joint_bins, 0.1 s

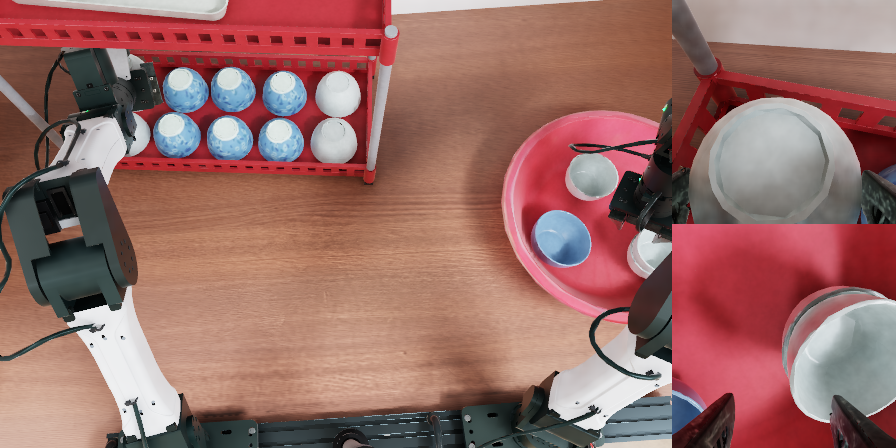R joints -29 108 80 -65 15 7, 272 -445 98, -17 -21 -96, -56 -79 27, 45. L joints 11 132 92 1 1 4, 604 362 77, 77 13 -62, 13 -99 -4, 76. Camera 33 38 899, 33 -2 -95, -6 -100 0

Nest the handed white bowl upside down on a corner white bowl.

127 129 124 134 128 125 122 128 128 128 128 128 128 93
